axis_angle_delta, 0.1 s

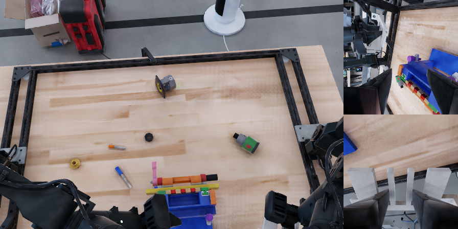R -232 -273 179, -31 24 -92, -39 -91 -10, 31. L -202 -3 238, 0 -80 -60, -20 58 -79, 48. Camera -271 -10 904, 44 -3 -90, -8 -100 -1

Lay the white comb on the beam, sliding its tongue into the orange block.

right position: 1.5 3.8 5.4; rotation: 0.87 0.19 0.46 17.4; gripper: 0.0
left position: 4.8 3.0 3.4; rotation: 0.41 0.90 -0.12 5.1; gripper: 4.6
